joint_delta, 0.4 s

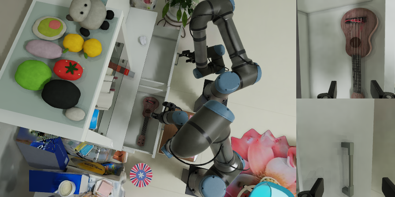R joints -144 -165 -141 66 126 45, 238 -563 216, 70 0 -71, -71 0 -70, 87. L joints -123 -126 -142 23 101 60, 340 -50 314, 43 -9 -90, -90 0 -43, 54. Camera 331 201 1658, 6 -26 -96, -97 -23 0

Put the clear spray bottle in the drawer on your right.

R500500500500500500499 L358401417641583356501
